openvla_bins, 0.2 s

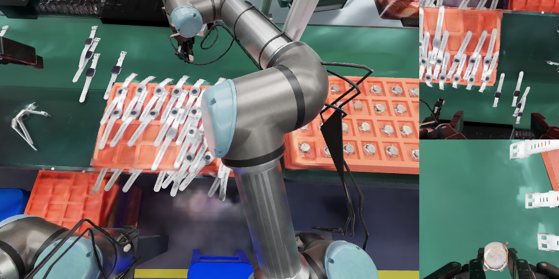R -85 -335 872, 7 36 93, -34 89 -31, 33. L -369 -147 414, 1 -11 99, -100 0 1, 88. Camera 737, -1 -39 -92

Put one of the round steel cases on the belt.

128 129 128 128 128 128 29 128 128 128 128 128 128 255
